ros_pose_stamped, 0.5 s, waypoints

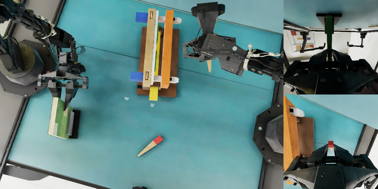R 186 -138 144, 37 -12 -92, 27 -94 23, 18. L -110 268 113, -95 -19 -26, 20 -98 -1, 15. Camera -206 -21 979, 23 6 -97, 26 -97 0
right_pose: {position: {x: 0.1860, y: -0.1379, z: 0.1440}, orientation: {x: 0.967, y: 0.156, z: 0.178, w: 0.091}}
right_gripper: {position: 0.0180}
left_pose: {position: {x: -0.1099, y: 0.2680, z: 0.1129}, orientation: {x: 0.789, y: 0.082, z: -0.605, w: 0.060}}
left_gripper: {position: 0.0149}

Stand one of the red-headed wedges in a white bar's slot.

right_pose: {position: {x: 0.2539, y: -0.0446, z: 0.2587}, orientation: {x: 0.891, y: 0.065, z: 0.447, w: -0.057}}
right_gripper: {position: 0.0000}
left_pose: {position: {x: -0.1097, y: 0.2677, z: 0.1131}, orientation: {x: 0.790, y: 0.082, z: -0.605, w: 0.060}}
left_gripper: {position: 0.0000}
